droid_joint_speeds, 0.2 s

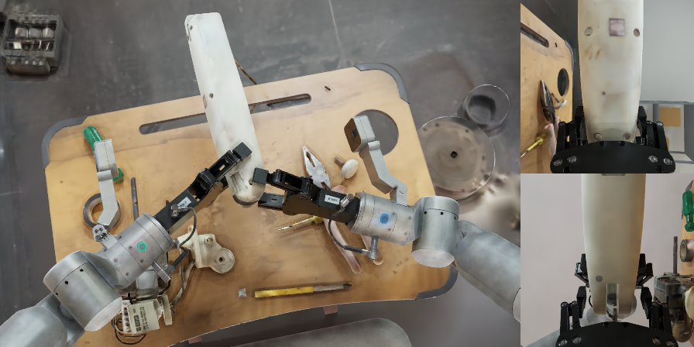R joints 13 22 -50 -53 96 34 56, 377 3 151, 39 90 19, -2 21 -98, 65. L joints -22 42 70 -81 -122 9 -28, 414 27 156, 54 -84 -12, 1 -14 99, 61. Camera 145 47 991, 28 -6 -96, -19 -98 0

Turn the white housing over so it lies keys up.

[0.03, -0.05, 0.00, 0.02, 0.01, 0.00, -0.05, 0.06, 0.00, 0.00, 0.00, 0.00, 0.00, 0.00, 0.00, 0.71]
